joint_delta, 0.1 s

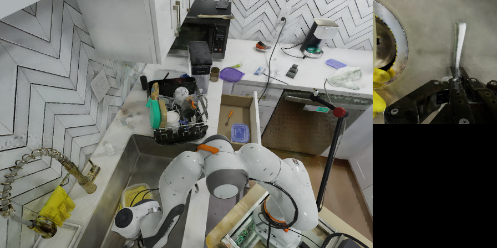R joints 40 48 16 -103 -26 149 -7, 351 529 -226, 1 1 -100, -98 18 -1, 6. Camera 51 477 872, 50 -42 -76, -64 -76 0

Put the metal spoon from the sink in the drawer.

R485453519476515469490494
